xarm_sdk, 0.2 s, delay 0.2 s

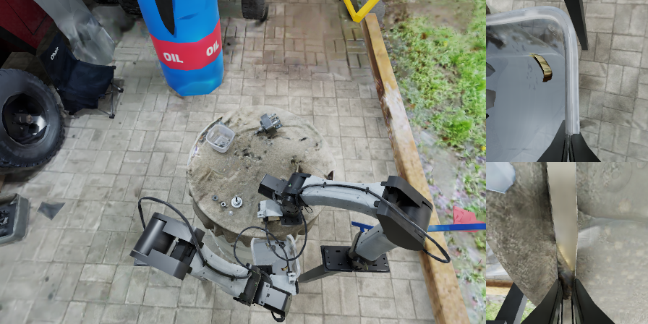R 125 -92 36, 0 -6 -100, 100 5 -1, 11. L -66 -36 -13, 24 -38 -89, -97 -11 -21, 2. Camera -136 48 891, 48 2 -88, 3 -100 -1
right.set_servo_cartesian([124.6, -92.5, 35.6, -179.7, 3.4, 92.8])
right.set_gripper_position(94)
left.set_servo_cartesian([-66.1, -36.5, -13.4, -166.8, -23.2, -88.9])
left.set_gripper_position(19)

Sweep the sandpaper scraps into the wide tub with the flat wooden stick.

right.set_servo_cartesian([107.5, -95.0, 31.3, -179.4, 8.5, 95.3])
right.set_gripper_position(0)
left.set_servo_cartesian([-66.2, -36.5, -13.5, -166.9, -23.2, -89.0])
left.set_gripper_position(0)
